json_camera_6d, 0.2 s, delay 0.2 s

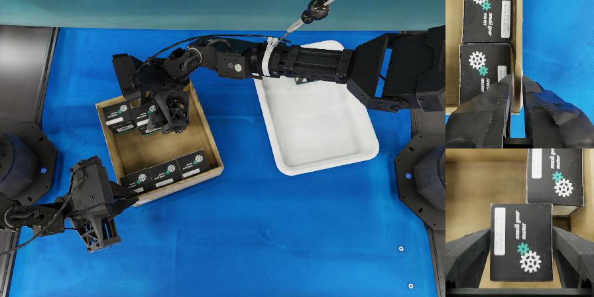R -158 -71 672, -58 43 69, -34 -90 27, 47. L -172 94 608, 62 0 79, 33 91 -25, 6. Camera 687, -1 -28 -96
{"right": {"position": [-0.158, -0.071, 0.672], "rotation": [-0.738, 0.082, -0.670, -0.344, -0.900, 0.268], "gripper": 0.047}, "left": {"position": [-0.172, 0.094, 0.608], "rotation": [0.717, -0.413, -0.562, 0.325, 0.911, -0.254], "gripper": 0.006}}

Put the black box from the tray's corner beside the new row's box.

{"right": {"position": [-0.162, -0.064, 0.682], "rotation": [-0.747, 0.095, -0.658, -0.354, -0.895, 0.273], "gripper": 0.045}, "left": {"position": [-0.172, 0.094, 0.608], "rotation": [0.717, -0.413, -0.562, 0.325, 0.911, -0.254], "gripper": 0.002}}
